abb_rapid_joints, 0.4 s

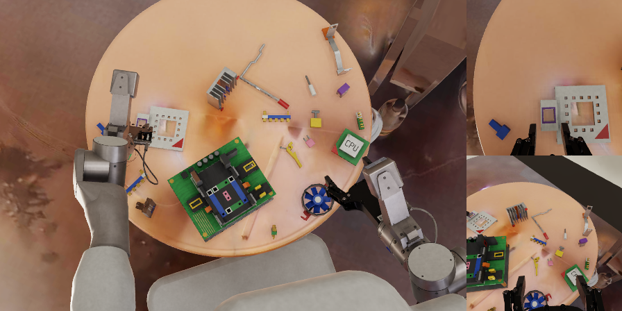R joints -59 18 1 -127 8 12 -3, 259 -233 234, 80 12 -59, 16 -99 1, 70. L joints -19 1 16 -55 9 41 -16, 514 121 58, 45 -22 -87, -43 -90 0, 33. Camera 113 32 1304, 22 -7 -97, -30 -95 0
T_ROB_R: MoveAbsJ [-59.2,17.7,0.7,-126.9,8.0,12.2,-2.5], vmax, fine, tool0;
T_ROB_R: g_MoveTo 70.2;
T_ROB_L: MoveAbsJ [-18.6,0.9,16.5,-54.7,9.1,40.9,-16.3], vmax, fine, tool0;
T_ROB_L: g_MoveTo 33.2;

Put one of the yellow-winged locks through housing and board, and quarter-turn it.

T_ROB_L: MoveAbsJ [-10.2,12.7,16.2,-73.5,8.1,46.4,-25.7], vmax, fine, tool0;
T_ROB_L: g_MoveTo 32.7;
